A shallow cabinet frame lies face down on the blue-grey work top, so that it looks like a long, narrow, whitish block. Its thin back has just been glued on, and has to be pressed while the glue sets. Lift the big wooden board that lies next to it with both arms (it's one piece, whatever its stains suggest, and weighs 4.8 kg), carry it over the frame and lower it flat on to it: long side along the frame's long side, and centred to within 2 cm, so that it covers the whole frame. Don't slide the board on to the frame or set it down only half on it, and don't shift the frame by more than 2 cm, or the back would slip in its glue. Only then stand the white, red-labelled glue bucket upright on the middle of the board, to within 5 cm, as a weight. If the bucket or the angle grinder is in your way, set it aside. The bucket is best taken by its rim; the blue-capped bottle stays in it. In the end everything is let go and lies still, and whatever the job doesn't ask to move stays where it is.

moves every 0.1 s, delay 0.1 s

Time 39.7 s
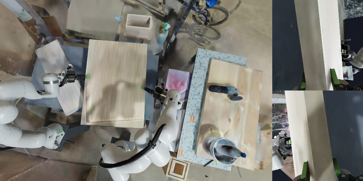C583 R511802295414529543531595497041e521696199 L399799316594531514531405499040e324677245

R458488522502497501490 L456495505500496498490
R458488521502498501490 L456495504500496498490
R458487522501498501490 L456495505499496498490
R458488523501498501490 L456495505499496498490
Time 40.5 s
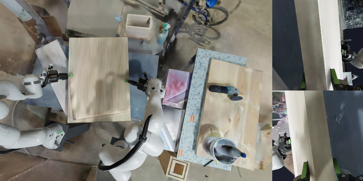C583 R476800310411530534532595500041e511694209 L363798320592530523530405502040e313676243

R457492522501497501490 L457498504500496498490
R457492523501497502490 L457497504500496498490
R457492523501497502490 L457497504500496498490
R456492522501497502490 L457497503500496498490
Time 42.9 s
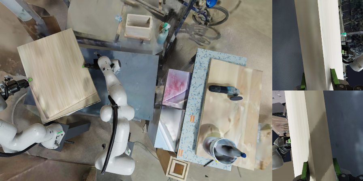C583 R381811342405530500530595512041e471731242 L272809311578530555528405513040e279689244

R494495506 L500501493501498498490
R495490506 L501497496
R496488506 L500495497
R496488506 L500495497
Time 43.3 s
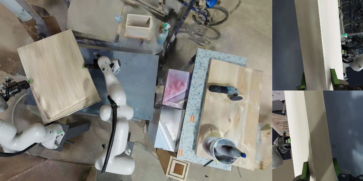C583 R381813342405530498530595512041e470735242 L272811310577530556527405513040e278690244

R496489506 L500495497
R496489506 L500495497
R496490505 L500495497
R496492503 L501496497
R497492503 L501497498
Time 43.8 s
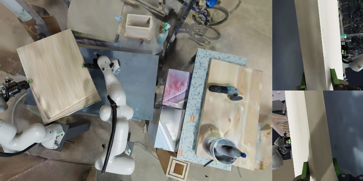C583 R380812343405530498530595512040e469735242 L271810309577529557527405513040e278689244

R498494503 L501498500
R500500500500500500490 L500500500
R500500500 L500500500
R501498498 L500498502
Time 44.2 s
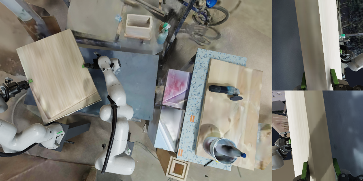C583 R380813343404530498529595512041e470735242 L272810309577529557526404513039e278689244

R503492497 L500493506
R504485498 L500487510
R504483497 L499486511
R503486496 L497490510
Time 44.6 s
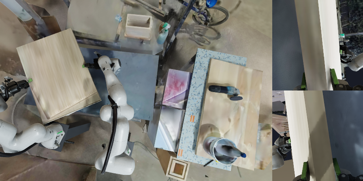C583 R382811343405530499529595511041e471732242 L272807311578528556526404512039e279688243

R503481495 L497491509
R504472497 L498489510
R503479498 L497490511
R502487497 L496494510
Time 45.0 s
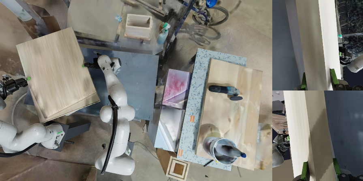C583 R383805342405531498530595512041e472727241 L273802314578527556525404512038e281686242

R504486496 L497499507
R504481497 L497495509
R503480497 L496493510
R502487498 L495495508
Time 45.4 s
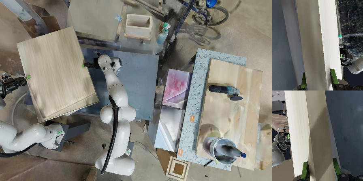C583 R384802341405531498530595511040e473724240 L273800316578527556525404512039e282685242

R501492499 L495500505
R500496500 L495503503
R500495500 L495503503
R500494501 L495502503
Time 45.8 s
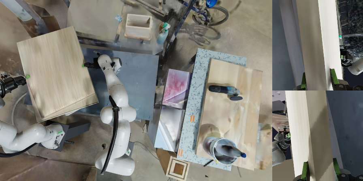C583 R385801340405531498530595511040e474723240 L273799316578528556525404512039e282685242

R500494501 L495501503
R501494501 L496502503
R501495501 L497501502
R502495502 L498501501
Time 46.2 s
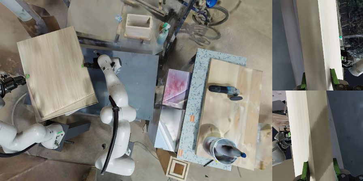C583 R384800340405530498530595511040e474723240 L272799317578528557526404512039e282685242

R502495501
R502495501
R502496501
R502498502 L499503498
R501501503 L499505497
R499505505 L499510493
R498508507 L499512491
R497509509 L500514489
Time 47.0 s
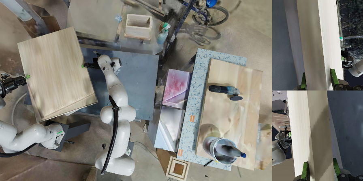C583 R383802340405530497529595512040e473725240 L271802316577528557525404513039e281686242

R498510511 L501514488
R498509511 L503513488
R498508510 L503511489
R500500500500500500490 L500500500500500500490
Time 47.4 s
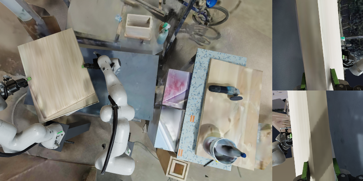C583 R382808340405530497529595512040e472729241 L270807313576529558526404514040e279688244

R500500500 L500500500
R503495493 L501493503
R505490495 L502487506
R507485497 L503486507
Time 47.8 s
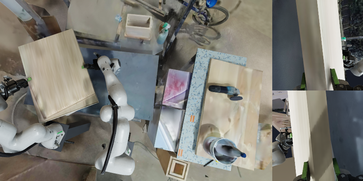C583 R381808340405530496529595511039e472729241 L270808313576529558526405514040e279689244

R507486496 L503488506
R506488495 L502489505
R506489495 L501488506
R506486496 L501483508
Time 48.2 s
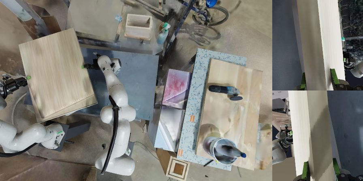C583 R383803338405530496529595511039e474724240 L270804316576529558526404514040e280687243

R508486496 L502485508
R508488496 L502489505
R508489496 L501490506
R507488496 L500488507
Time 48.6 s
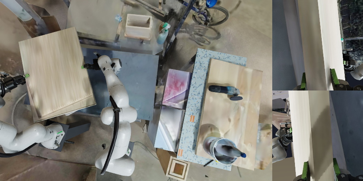C583 R385798337405530497529595511039e475719239 L271799319576529558526404514040e282685242

R508487496 L500487508
R507491497 L500492504
R506496499 L500496501
R504499501
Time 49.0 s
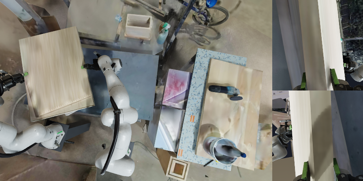C583 R386795335405530497529595511039e477716237 L271796321576529558526404513040e284683241

R504499501
R504498502 L499499500
R504498502 L499499500
R504499502 L498499500
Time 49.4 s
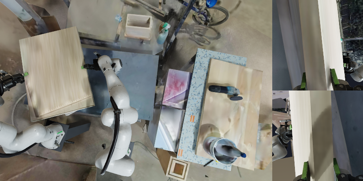C583 R386795335405530496529595511039e477716237 L271796321576529558526404514040e284683241

R503499501 L498499500
R503499501 L498499500
R503499501e514507500 L498499500
R503499501e527515500 L498499500
R504499502e535522500 L498499500
R504500501
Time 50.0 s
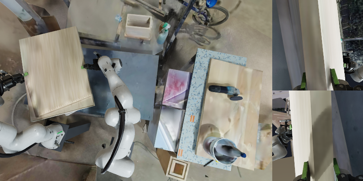C583 R386795335405530496529595512039e482718237 L271796321576529558526404514040e284683241

R503500502 L498499500
R501499502 L497499499
R501499503 L496499499
R502500503 L497499499
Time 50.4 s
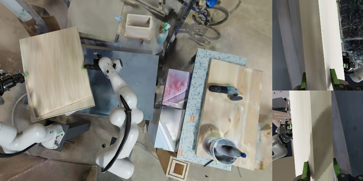C583 R386795335404529496529595512039e487722237 L272796321577529558526404514039e284683241

R502500503 L497499499
R502500503 L497499499
R502500503 L498499499
R502500503 L498499499
R502500503 L498499499
R502500503 L497499499
R502500503 L498499499
R502500503 L498499499
R502500503 L498499499
R502501503 L497500498
R502502503 L497501497
R501505504500502500490 L497504495
R501508505 L498507492
R500511507501504500490 L498509490500501500490
R500512509502505500490 L499510488
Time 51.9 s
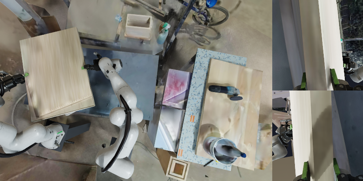C583 R386797334404529496528595512039e486723237 L271798320576529558526404514039e283684241

R500500500500500500490 L500500500500500500490
R500500500 L500500500
R501490497 L501494504
R502483498 L501493505
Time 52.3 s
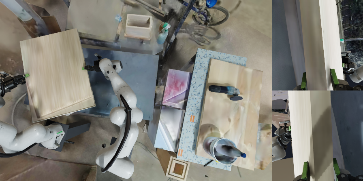C583 R386801334404529497528595511039e486724238 L271799319576530558526405515039e283684241

R502476497 L501489508
R503471497 L501487510
R501481495 L500490509
R502481493 L500493507
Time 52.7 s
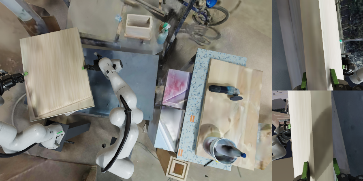C583 R387796334405530497529595511039e487721237 L271795322576529558526404514039e284683241

R502482496 L500492508
R502486497 L500491509
R502487497 L500491509
R502485495 L500491510
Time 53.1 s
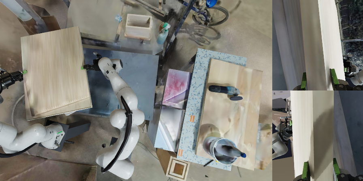C583 R387790332405530497529595512039e488716235 L271792325576529558525404514039e285683241

R502485496 L499491510
R502485496 L499491510
R502491498 L499495506
R501495499 L499499503
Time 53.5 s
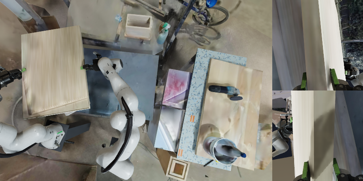C583 R388785331405530497529595512039e489713233 L271789329576529558525404514039e285682240

R501498500
hold
R500497500
R500497500
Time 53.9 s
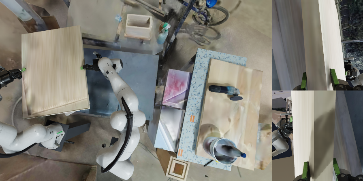C583 R388785331405530496529595511039e489712233 L271789329576529558525404514039e285682240

R493497500 L496500501
R486498500 L493500501
R481498500 L488500500
R479498500 L486501500
R481498501 L488501500
R481498501 L488501500
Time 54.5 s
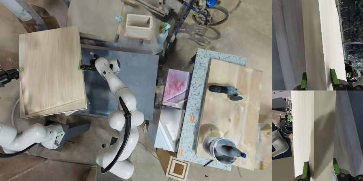C583 R382785330405530496529595512039e487713234 L265789329575529559526405515039e283683241

R483501501 L491503500
R485503501 L493505499
R491509501 L498511500
R496513502 L501515500
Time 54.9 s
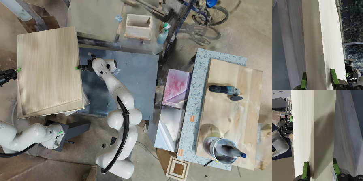C583 R377787330405530496529595511039e484715235 L260791329575530559526405515039e281686242

R500517502 L505520500
R501519502 L506522500
R502518502 L506521500
R502517502 L506519500
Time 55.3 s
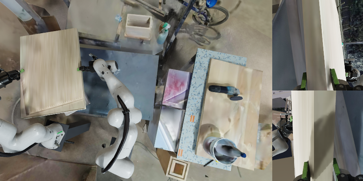C583 R378795330405530496529595511039e484719237 L261799329576530558526405515039e278690245

R501513503 L504515498
R500510504 L503512496501499500490
R500508507501501501490 L503509492502498500490
R502507510 L504507489502497500490
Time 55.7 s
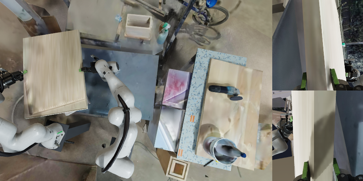C583 R379801331404529496529595512039e484723238 L262805328575529559526404515039e277693247

R503507512 L507505485502497501490
R504507514500502501490 L507502484502496501490
R503506515500503501490 L508501481503495501490
R500500500500500500490 L500500500500500500490
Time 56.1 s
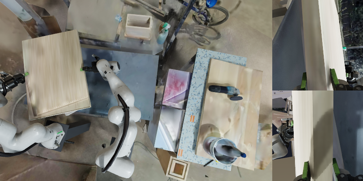C583 R380805333404529497528595512038e483727239 L263807323571529565526404515039e277692246

R500500500 L500500500500500500490
R498498489 L496498508
R498495488 L498500502
R497490485 L497499506
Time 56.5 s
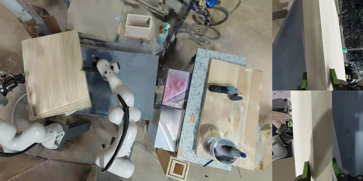C583 R380806332404529497528595512038e483727239 L262808324570529566526405515039e277691245

R496490487 L496496513
R496492489 L497498513
R497493488 L498500511
R496492487 L498499511
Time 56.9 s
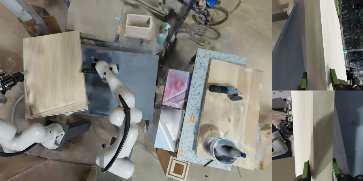C583 R379803328404529497529595512038e485723238 L260806328570529566526405514039e277692246

R496491486 L497498512
R495486483 L496497512
R494482479 L495496512
R493483481 L494492518
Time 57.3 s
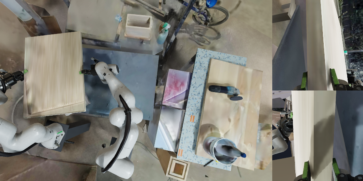C583 R379803326405530497529595512038e486720237 L260808331570530565526405515039e277694247

R492478477 L493490521
R495483483e507483492 L497496511
R496481482 L497492511
R499494496 L501497502
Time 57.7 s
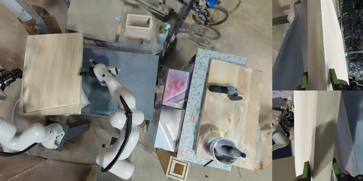C583 R377798320404529497529595513038e488716235 L257805337570529566526405515039e276695248

R502505504 L504503496
R501503502 L503502498
R499498502 L501498500
R499497501 L501498499
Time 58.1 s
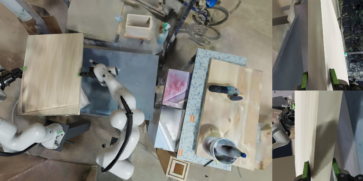C583 R377798320404529496528595513038e488716235 L257806337569529566526405515039e276695248

L502499498
L502500498
L502499499
L502499499
L502499499
hold
